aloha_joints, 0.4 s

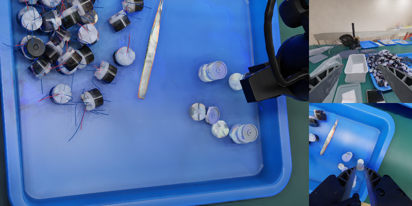R joints -23 -16 -18 -122 118 44 -47, 245 -247 44, 0 -1 -100, 34 -94 1, 18. L joints 137 -66 -92 -135 -19 11 9, 360 208 197, 96 -10 -26, -11 -99 -2, 83. Camera 157 207 726, 8 -43 -90, -3 -90 43
[2.389, -1.144, -1.604, -2.351, -0.333, 0.192, 0.162, 1.00, -0.403, -0.282, -0.317, -2.123, 2.052, 0.771, -0.824, 0.22]

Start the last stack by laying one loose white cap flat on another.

[2.389, -1.144, -1.604, -2.351, -0.333, 0.192, 0.162, 1.00, -0.432, -0.315, -0.331, -2.081, 2.007, 0.737, -0.792, 0.05]
